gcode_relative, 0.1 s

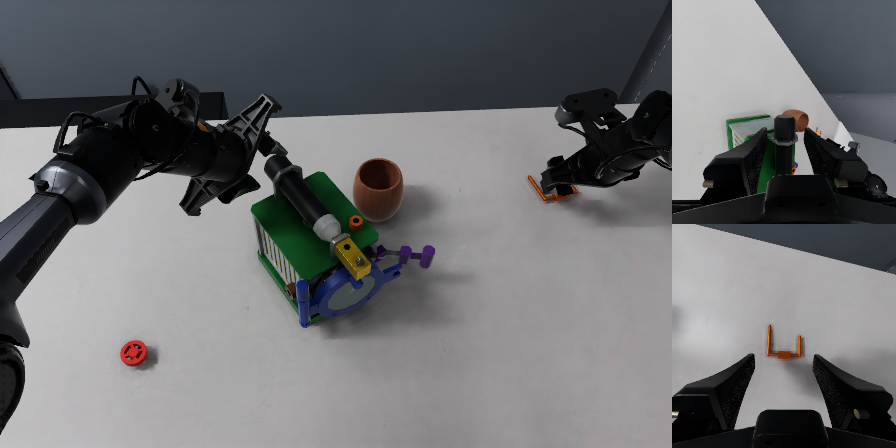R 531 -372 55, 41 10 -90, 22 -98 -1, 77. L 481 76 178, 48 -46 -75, 38 -66 65, 48. Camera -8 16 719, 59 -4 -81, -6 -100 0

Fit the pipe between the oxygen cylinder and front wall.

T1 G91 G1 X1.3 Y0.3 Z-5.9 A0.0 B0.0 C0.0 S78.1
T2 G91 G1 X0.0 Y0.0 Z0.0 A0.0 B0.0 C0.0 S48.9
